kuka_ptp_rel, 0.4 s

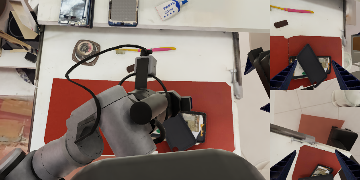R joints -23 -52 2 -108 -60 109 12, 314 -341 78, 0 0 -100, -98 -22 1, 98. L joints -39 7 -43 -120 20 101 25, 306 -102 107, 36 -39 -85, -13 -92 37, 88. Camera 140 -8 833, 26 -3 -96, -11 -99 0

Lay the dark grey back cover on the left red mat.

R: GRIP(96.2)
L: PTP_REL {A1 -18.18, A2 1.68, A3 -10.59, A4 15.70, A5 21.60, A6 -4.92, A7 -21.29}
L: GRIP(88.0)
